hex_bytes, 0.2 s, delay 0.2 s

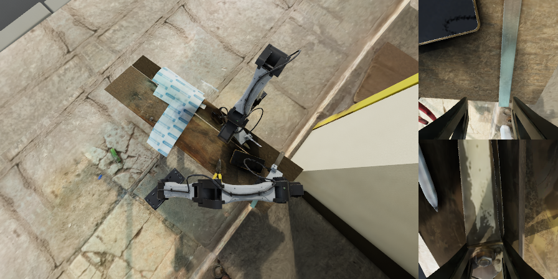R 123 1037 242, 0 100 0, -71 0 -70, 31. L 250 962 -45, -1 100 0, 85 1 -53, 47. Camera 1077, 1 98 18, 100 -1 0

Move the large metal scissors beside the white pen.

8008008007F67FB7EC5F3800800800800800800839
